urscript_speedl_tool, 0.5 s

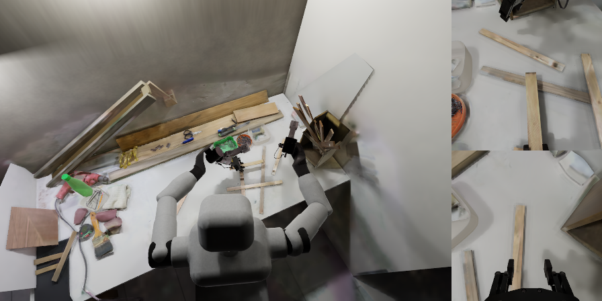R 341 1211 730, 17 85 49, 94 0 -33, 44. L 74 1254 632, 62 77 15, 23 1 -97, 20. Camera 1311, -2 86 51, 100 2 0

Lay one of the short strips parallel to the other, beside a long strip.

speedl(in_tool([-0.017, -0.008, -0.009, 0.08, -0.02, -0.14]), a=5) # right
rq_move(96) # right
speedl(in_tool([-0.042, 0.002, -0.033, 0.00, 0.00, 0.00]), a=5) # left
rq_move(225) # left
